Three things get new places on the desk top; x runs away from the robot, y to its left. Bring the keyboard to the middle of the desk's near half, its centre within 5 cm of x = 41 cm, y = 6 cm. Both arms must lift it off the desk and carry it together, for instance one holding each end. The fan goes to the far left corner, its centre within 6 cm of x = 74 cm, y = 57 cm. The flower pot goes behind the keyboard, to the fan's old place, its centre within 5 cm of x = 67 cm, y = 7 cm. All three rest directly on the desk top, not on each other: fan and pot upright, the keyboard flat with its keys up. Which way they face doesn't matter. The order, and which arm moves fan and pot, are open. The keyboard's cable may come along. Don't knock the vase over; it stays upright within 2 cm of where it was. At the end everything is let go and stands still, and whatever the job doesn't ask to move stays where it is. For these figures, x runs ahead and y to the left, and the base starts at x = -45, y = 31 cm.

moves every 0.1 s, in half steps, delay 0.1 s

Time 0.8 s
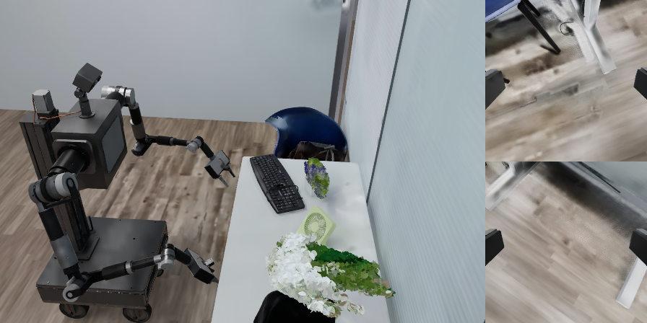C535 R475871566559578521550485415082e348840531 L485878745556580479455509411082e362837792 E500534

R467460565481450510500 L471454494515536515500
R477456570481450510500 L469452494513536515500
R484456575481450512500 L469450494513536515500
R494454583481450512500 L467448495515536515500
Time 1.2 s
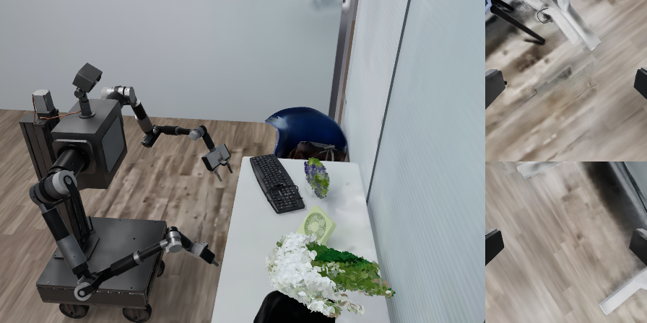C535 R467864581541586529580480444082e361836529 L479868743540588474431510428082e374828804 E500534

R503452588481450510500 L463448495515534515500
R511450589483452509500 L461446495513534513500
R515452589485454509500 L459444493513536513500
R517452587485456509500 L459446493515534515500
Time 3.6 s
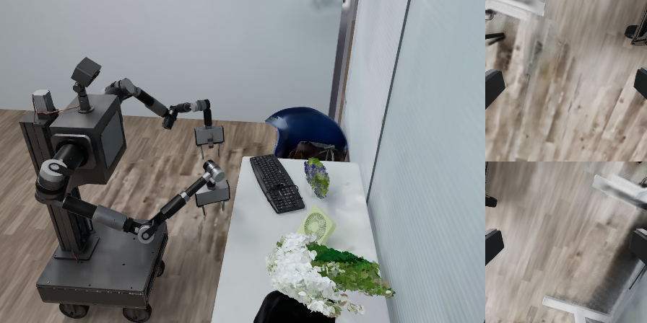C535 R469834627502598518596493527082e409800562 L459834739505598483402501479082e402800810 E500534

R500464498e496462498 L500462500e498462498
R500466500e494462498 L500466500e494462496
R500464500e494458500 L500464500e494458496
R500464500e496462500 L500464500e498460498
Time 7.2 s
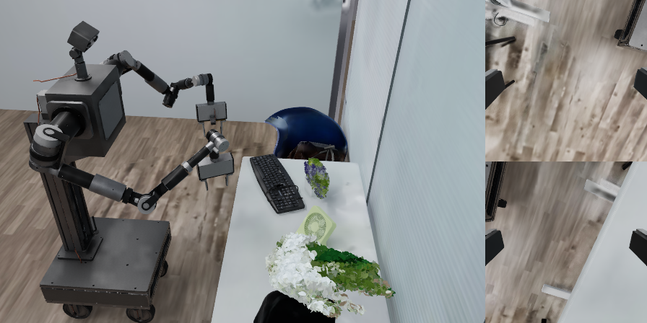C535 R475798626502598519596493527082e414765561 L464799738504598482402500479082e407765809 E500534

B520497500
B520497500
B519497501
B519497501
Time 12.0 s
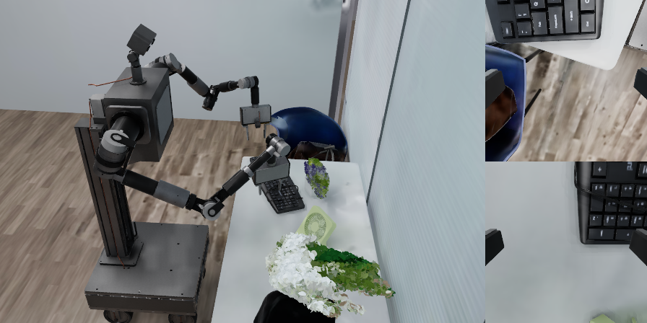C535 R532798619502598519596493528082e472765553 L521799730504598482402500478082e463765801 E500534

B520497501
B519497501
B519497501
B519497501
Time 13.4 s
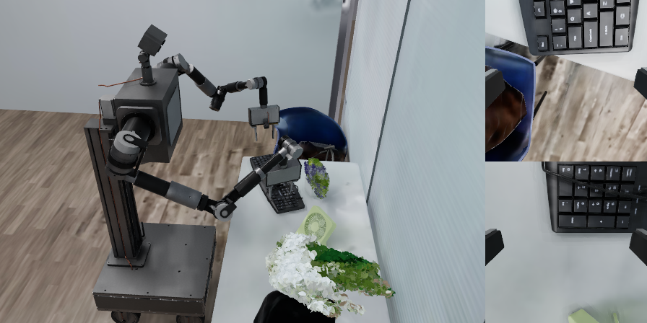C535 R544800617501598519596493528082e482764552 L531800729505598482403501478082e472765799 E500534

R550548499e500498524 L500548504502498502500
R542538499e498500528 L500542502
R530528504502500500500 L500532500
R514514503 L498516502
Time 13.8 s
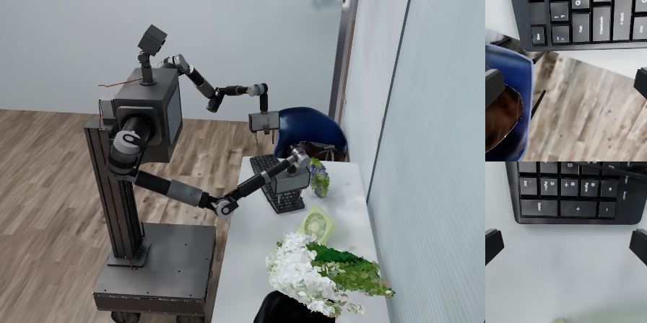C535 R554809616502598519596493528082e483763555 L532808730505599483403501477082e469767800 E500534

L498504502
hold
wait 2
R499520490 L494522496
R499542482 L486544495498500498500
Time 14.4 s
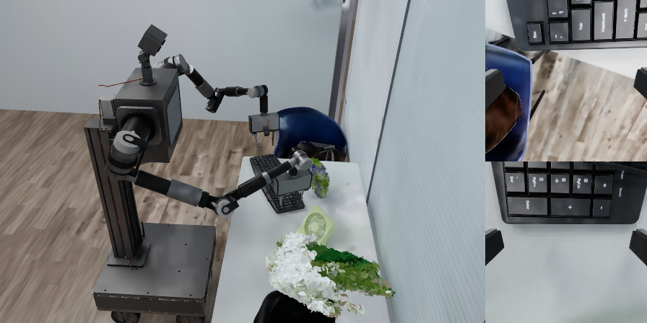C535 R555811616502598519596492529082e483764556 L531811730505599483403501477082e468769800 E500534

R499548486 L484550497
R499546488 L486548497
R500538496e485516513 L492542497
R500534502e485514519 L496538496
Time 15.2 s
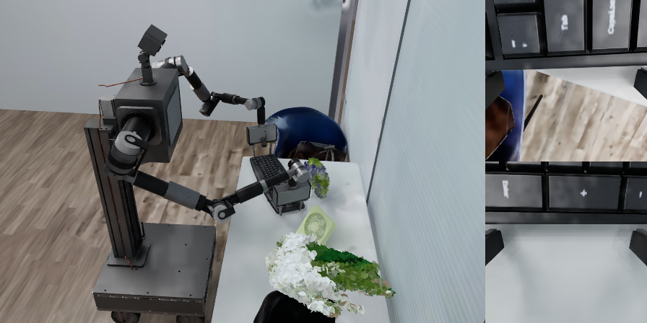C535 R555824615502598518596493528082e479769557 L529825728505598483403501477082e462774798 E500534

R497498512 L503498488
R497500508 L502498494
R496500506 L500498496
R498500506
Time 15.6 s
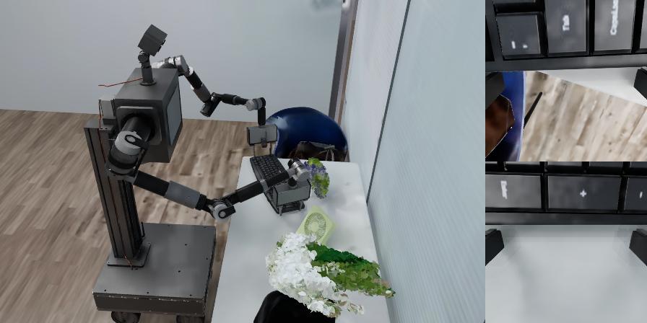C535 R555824615502599517596493528082e479768558 L529825728504599485403500477082e463774797 E500534

R498500506 L502500496
R496500506 L502500496
R497498508 L500500496
R497498508 L500500496
R496500506 L500498496
R496500506 L500498496
R498500506 L502500496
R498500506 L502500496
R496498506 L500498496
R494480506 L498480494
R492462505 L496462494
R490450505 L494450494 B502499505
R490448505 L493448492 B502499505
R494468506 L498468494
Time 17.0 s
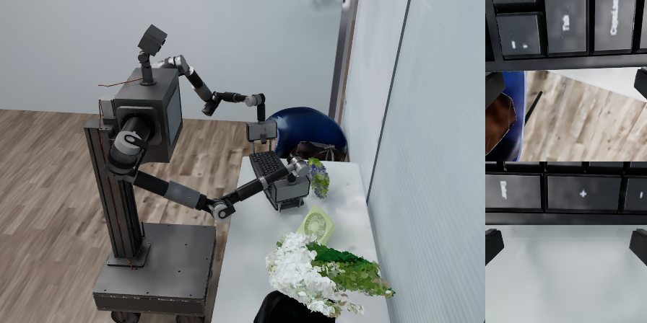C535 R554817614502599516596493527082e479767557 L528818727504599485403500477082e465773797 E500534

R498490506 L500490496
R498498506
R496496506 L500498496
R496496506 L500498496
R499498508e497502510 L502498496
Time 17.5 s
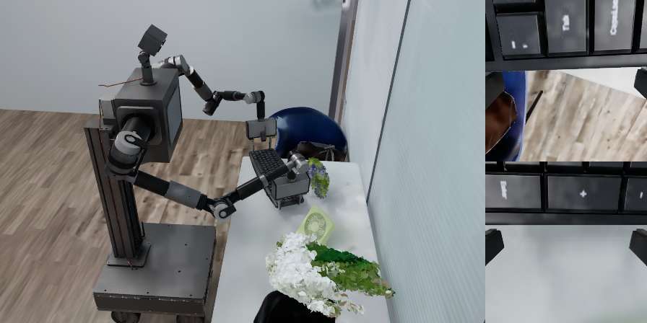C535 R554815614502599517596493528082e480767557 L527816727504599485403501477082e466772798 E500534

R498498506 L502498496
R497498508 L500498496
R496498506 L500498496
R496496506 L500498496
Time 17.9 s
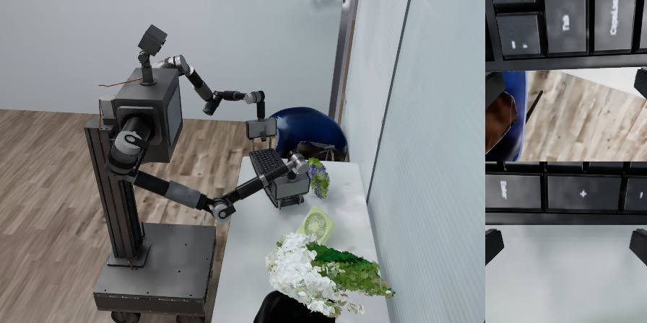C535 R554815614502599517596493527082e479768557 L528816727504599485403501477082e467772797 E500534

R499496508 L500498496
R498498506 L500498496
R496498506 L500498496
R496498506 L500498496
R470492474502508500500 L512492471498508500500
R444486442502518500500 L524486444498518500500
R429486422502524500500 L531482424498524500500
R423486415502526500500 L533480414498528500500
R425488412500524500500 L533482408498526500500
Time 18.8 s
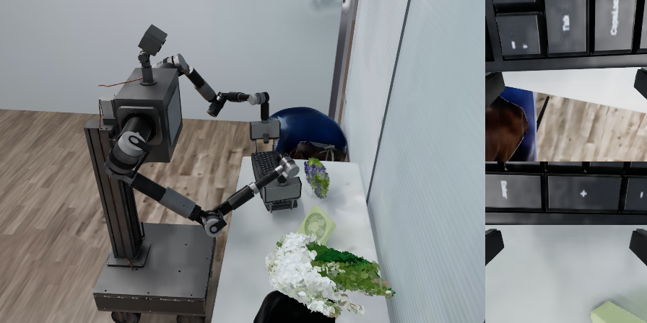C535 R542812602505599516599493514082e472777548 L532814717502599485400500491082e474771790 E500534

R429490412500524500500 L530484404500524500500
R437492414502520500500 L522488398500520500500
R443494413502518500500 L518490395498518500500
R448498411502516500500 L512494393498516500500
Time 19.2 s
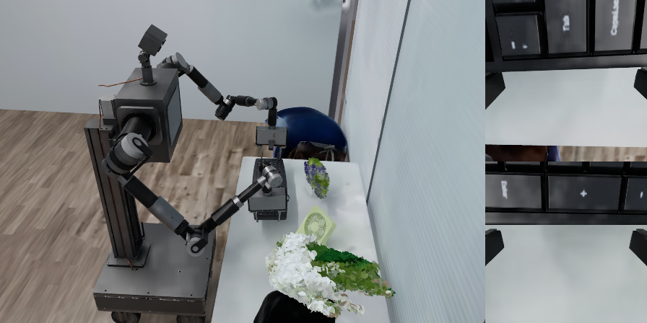C535 R528810583507599516600493496082e460786534 L538812698499599485400500508082e486768774 E500534

R454502411502512500500 L509496391498514500500
R462506408500510500500 L503502390498510500500
R468508406500508500500 L497504390498508500500
R472508406500506500500 L493506390498506500500
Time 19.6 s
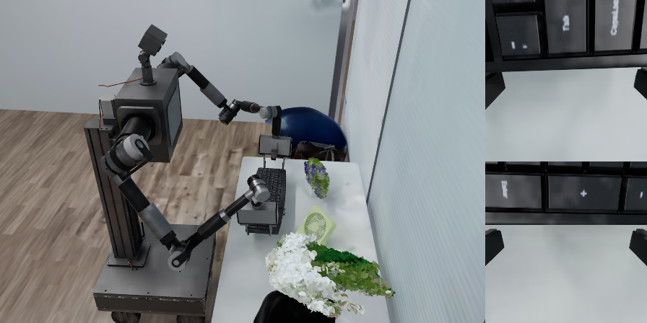C535 R519810563509598515599493487082e448789522 L540813677497599485402500518082e493766756 E500534

R472508406500506500500 L493506390498506500500e502504398
R472510406500506500500 L493506390e497502392
R472510404500506500500 L491506386498504502500
R475516411502506500500 L493512394498506502500
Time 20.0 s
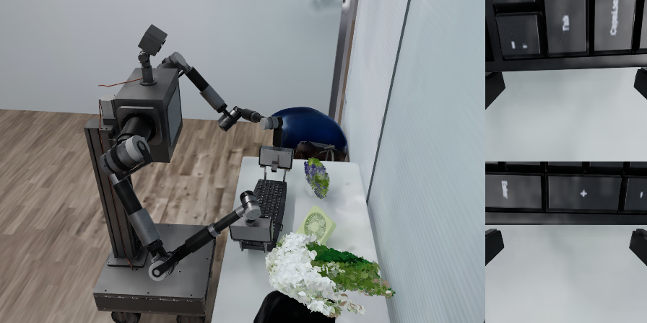C535 R513813543509599514598494482082e437789509 L540815655497599485403500523082e494766737 E500534

R477522419 L494516402
R483534447500502500500 L494528432500502500500
R488542471 L493538458
R493540490 L495538480e483514479
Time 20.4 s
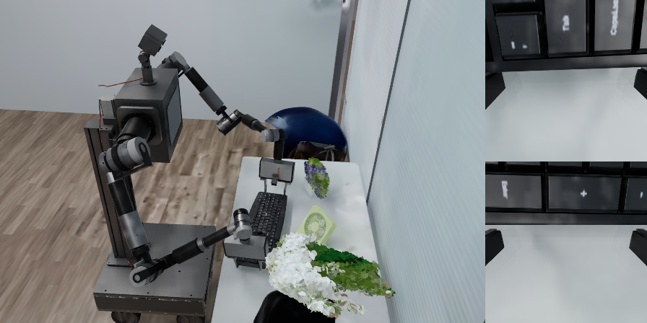C535 R509819527510598514597493478082e427788501 L540820639496599485404500526082e495763724 E500534

R498534500 L495532488e483516487
R496520496 L498518500
R493504486 L501504512
R495498492 L501498508
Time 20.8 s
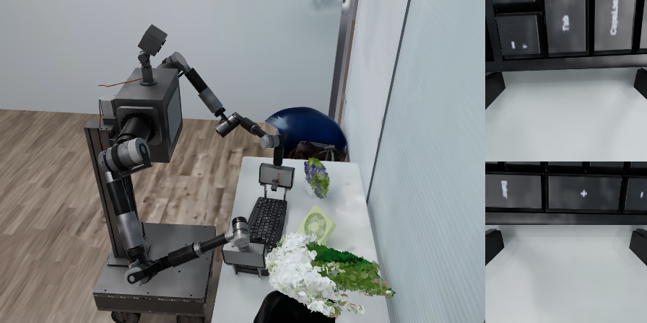C535 R508824526510598515597493479082e422789500 L540825637496599484404501527082e493765721 E500534

hold
hold
hold
R497494490 L505494514
R495488480 L508488530
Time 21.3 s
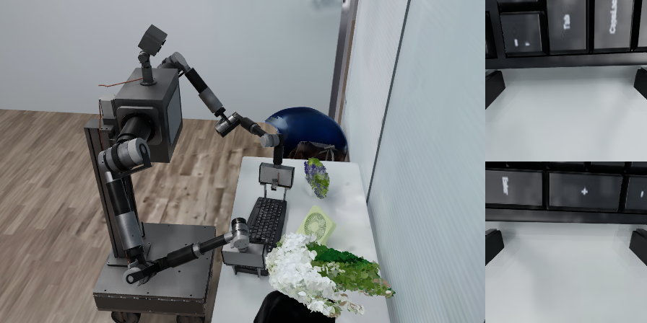C535 R507824526510598516598493480082e422789500 L539825638496599483404501527082e493765723 E500534

R495486488 L506458524
R496484496 L503434514
R496480500 L512410499488488505500
R496478498 L518396493479476511500
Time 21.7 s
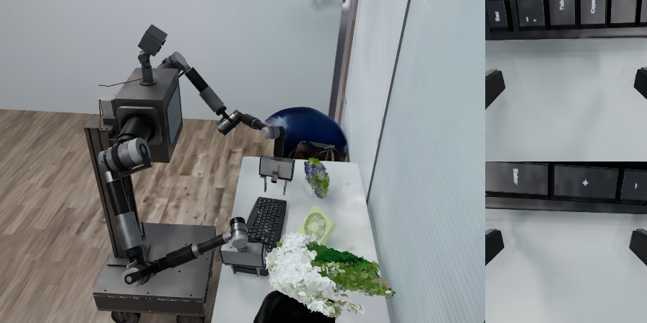C535 R506821524510598516598493481082e422788498 L540815641495598481403500524082e495764726 E500534

R496476498 L521410487475468516500
R496474500500502500500 L523430480473466516500
R492472501500504500500 L520446477471466516500
R488468501500506500500 L520456477471464516500e497508522
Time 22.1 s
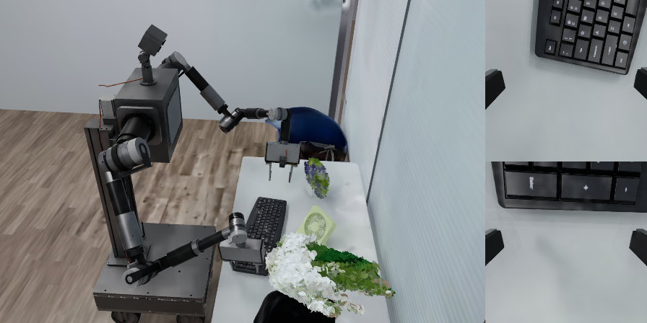C535 R505816524510598516598493480082e423787498 L545797638492592462400491501082e496762727 E500534

R484470501500508500500 L518462477473464518500e496510526
R482470501500508498500 L521466483475466516500
R480474501500508498500 L521466479473464516500
R478478501500510500500 L518466477471464518500
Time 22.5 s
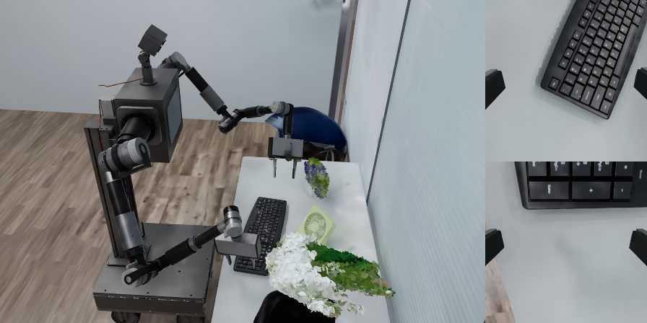C535 R502809525512598516596492475082e423787498 L548788632494580441405477478082e494766730 E500534

R480482501500510500500 L518466477471466518500e479528513
R482484501500510500500 L518466477473466516500e479526515
R484486501500510500500 L517470481475468514500
R486488501500508500500 L515472481475470514500
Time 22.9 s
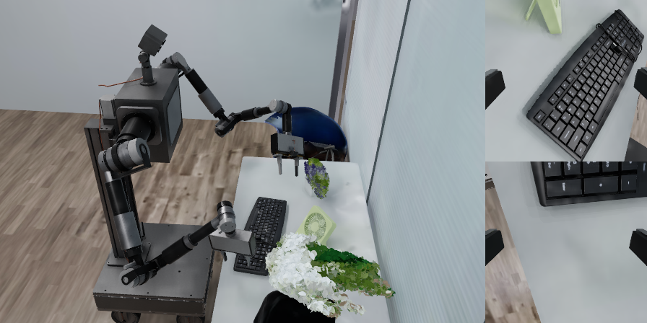C535 R498806525513598514594492467082e421787498 L553780627503566425418459461082e489772731 E500534

R486490501500506500500 L511480487483478511500
R488490501500506500500 L507486489489484509500e495508516
R494494500 L504494494494492504500e503500522
Re497494492
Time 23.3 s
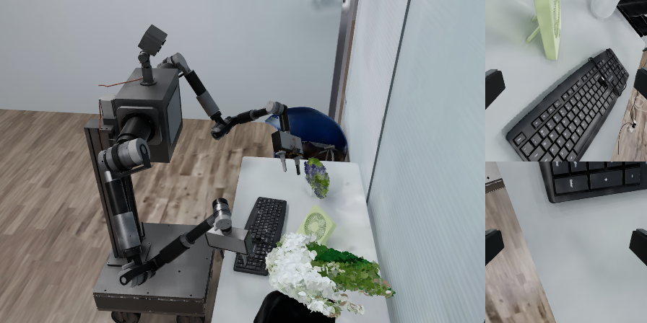C535 R495804525513598514593492463082e420788498 L555776623510556418428447455082e484776731 E500534

Re497494492
hold
hold
B505497495
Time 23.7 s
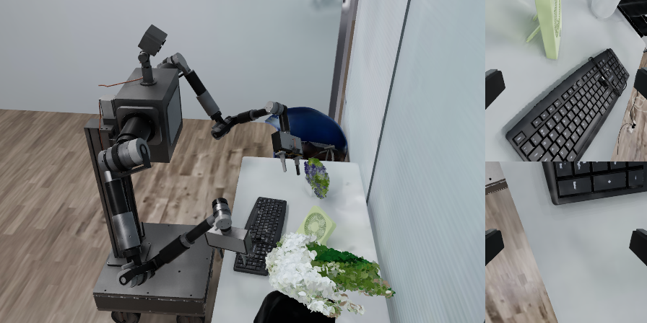C535 R494804525513598514593493463082e420787497 L555776623510556418428447455082e485776732 E500534

B509495490
B513493486
B516491484
B517490483
B517490483
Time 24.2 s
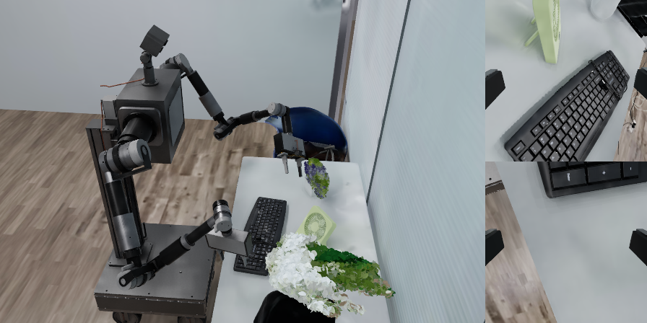C535 R495804522513598514592493462082e420787495 L557776619509556418427447456082e489776729 E500534

B517490482
B517490482
B517490482
B517490482
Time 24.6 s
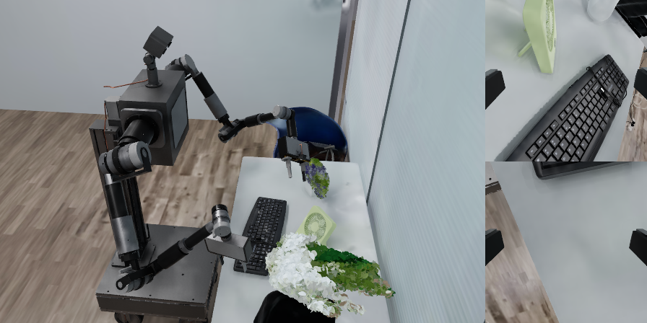C535 R495804516514598514591493459082e419787492 L560776611506556417426447458082e495776723 E500534

B517490482
B517490482
B513492487
B509495491
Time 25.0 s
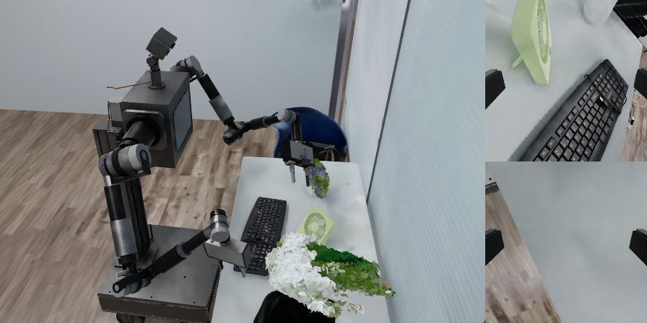C535 R494804510514598513589493456082e418787489 L563776603504556417425447461082e501776717 E500534

B505497495
hold
hold
hold
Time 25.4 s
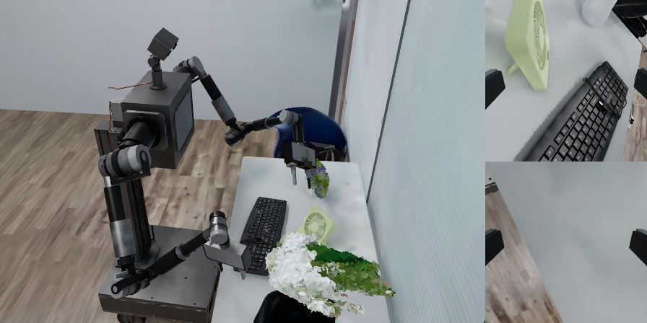C535 R494804508514598513589493455082e418787487 L564776600503556417424447462082e503777715 E500534

hold
L510524496496498499500
L519552493493496497500
L523578492493494497500
L529588491493494497500e481520517
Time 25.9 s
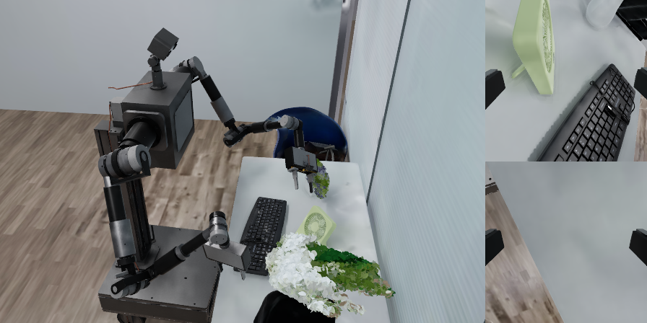C535 R494804508514598513589493455082e417787487 L567783599505553416424448462082e501779716 E500534

L523578494494496499500e489512520
L518562497496496499500
L508532497
L500510500
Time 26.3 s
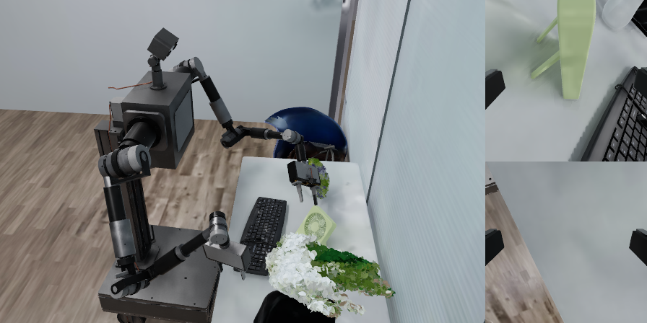C535 R494804508514598513589493455082e417787487 L572798598509550414424448461082e498782718 E500534

hold
hold
hold
L502500475500500500492
L504502451500500500492
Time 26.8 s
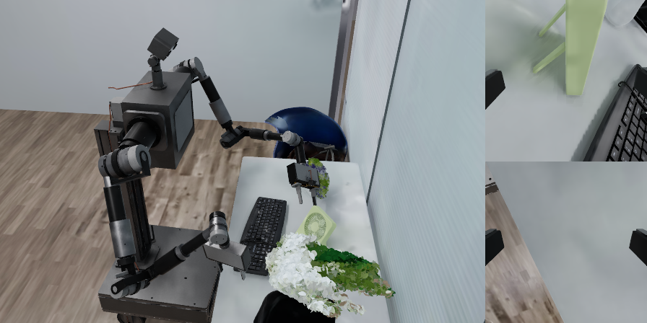C535 R494804508514598513589493455082e417787487 L572800598509550414425447461080e498782717 E500534

L503502443500502500490
L507504442500502500491e526470473
L510506448500500500490e529468481
L511510456502500498493
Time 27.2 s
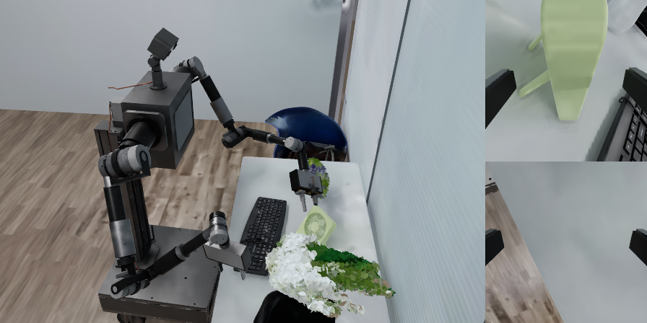C535 R494804508514598513589493455082e417787487 L573801587509550414424447461065e501777710 E500534

L509510458500500500492
L509508458500500500493
L506504477500500500460e519476493
L501498494500500500460e516486510
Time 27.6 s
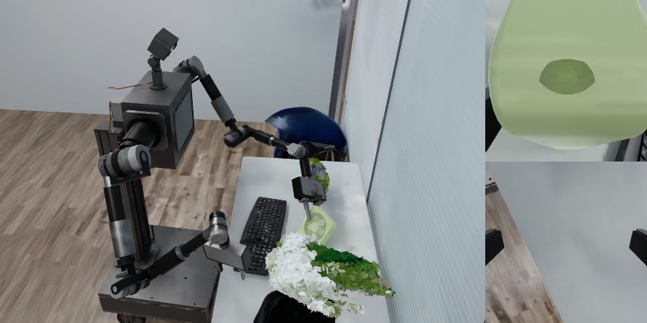C535 R494804508514598513589493455082e417787487 L575803578509550414424447461043e504773705 E500534

L500500502502502500483
L500500500500500500487
L502498500500500500487
L500500500500500500487
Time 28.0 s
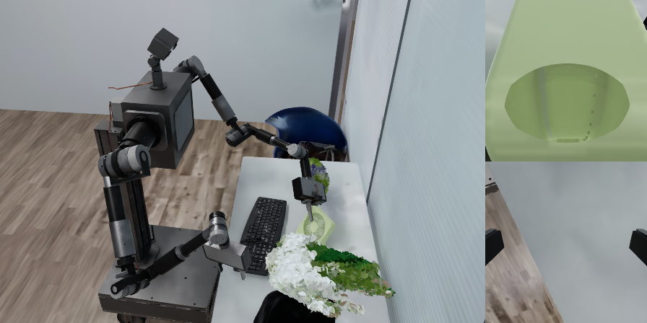C535 R494804508514598513589493455082e417787487 L575803577509550414424448462027e506771705 E500534

hold
hold
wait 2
L500480500
L500460500
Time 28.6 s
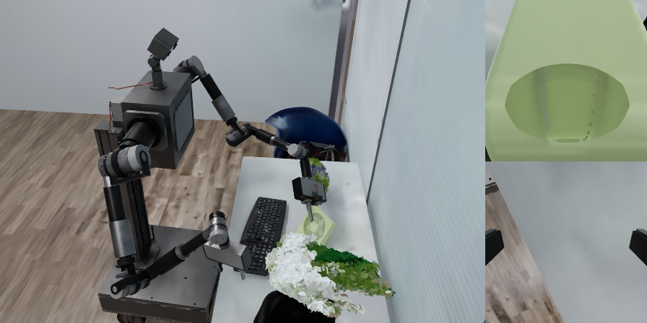C535 R494804508514598513589493455082e417787487 L575803577509550414424448461027e506771705 E500534

L500446500
L500442500e528476520
L502448500e530474521
L502458502
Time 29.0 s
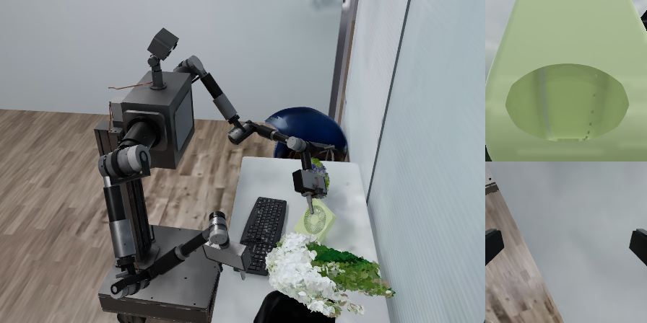C535 R494804508514598513589493455082e417787487 L575792577509550414424447462027e509768708 E500534

L502478500
L500492500
hold
hold
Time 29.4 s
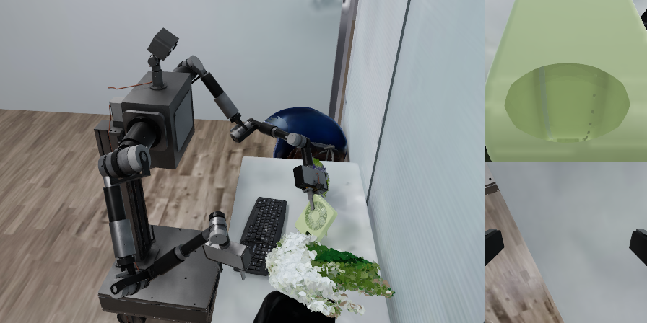C535 R494804508514598513589493455082e417787487 L575789578509551414424448461027e512766709 E500534

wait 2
L505478519
L510456539500496500490
L518430560500494500490
L521418578500492500490
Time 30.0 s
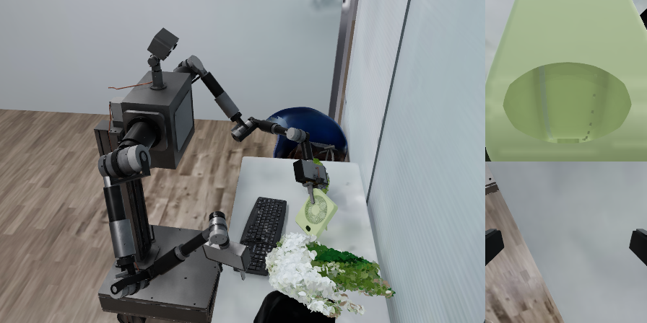C535 R494804508514598513589493455082e417787487 L576782583510551414425447460027e513766713 E500534

L526408585500492498490
L524408587500492498490
L529414592500490498490
L534422598500492498490
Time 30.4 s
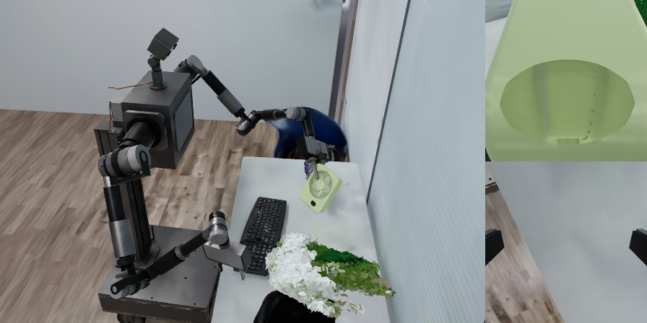C535 R494804508514598513589493455082e417787487 L581763600515551415427447456027e517763726 E500534

L540436605500492498490
L545448612500490500490
L549468615502490500490
L554480617502490500490
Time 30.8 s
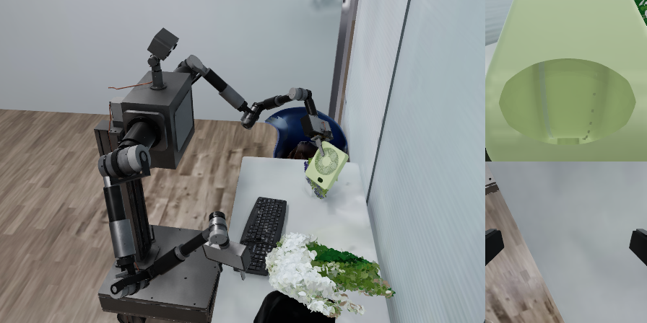C535 R494804508514598513589493455082e417787487 L589752623520551416430447451027e519760739 E500534

L554492617500492500490
L556498618500492500490
L556502618500492500490
L556502618500492500490e489496544
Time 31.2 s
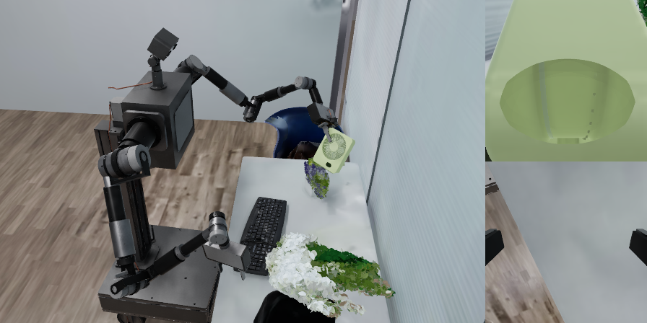C535 R494804508514598513589493455082e417787487 L600750647525551418433448447027e519757753 E500534

L556502618500490500490e490494540
L556502616500490500490
L554508617500492500490
L554510617500492500490
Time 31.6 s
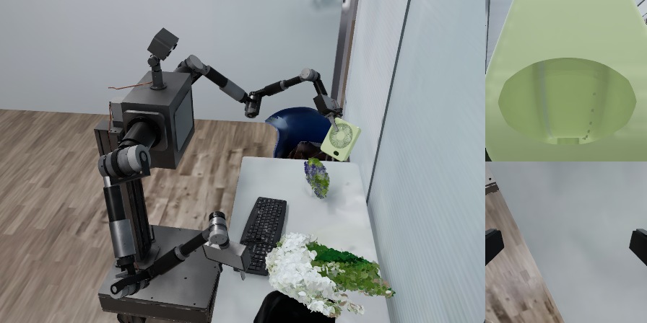C535 R494804508514598513589493455082e417787487 L612752672530551420436448443027e517755762 E500534

L547538602500492500490
L541562589500494500490
L528586558
L516602534500496502490
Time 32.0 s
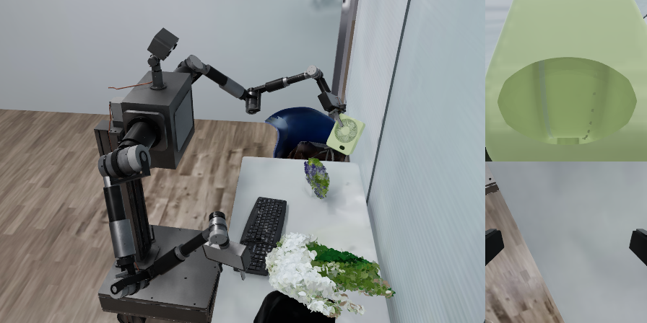C535 R494804508514598513589493455082e417787487 L621761693534551421438449440027e515755768 E500534

L507610517e479542481
L503610508e480542475
L503608504
L501606506
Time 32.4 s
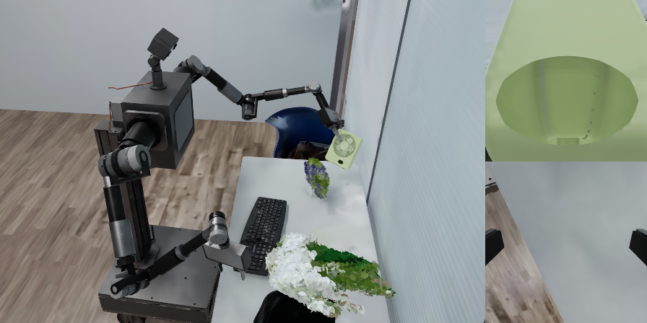C535 R494804508514598513589493455082e417787487 L623785697535552422440449439027e510762765 E500534

L498584502
L500560500
L500540500
L500532500
